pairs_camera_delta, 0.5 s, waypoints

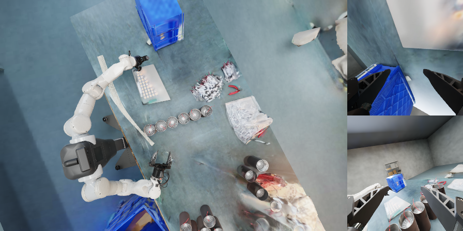R -70 246 927, 26 -97 -2, 91 23 33, 82. L -260 -505 1249, 37 -43 82, -89 10 45, 82. Camera 1333, 0 -5 -100

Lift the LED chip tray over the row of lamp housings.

R: position x=-69 y=-188 z=-46 rotation rx=-2.3 ry=-1.0 rz=-19.9 | L: position x=+0 y=+0 z=+0 rotation rx=+0.1 ry=+0.0 rz=+0.0
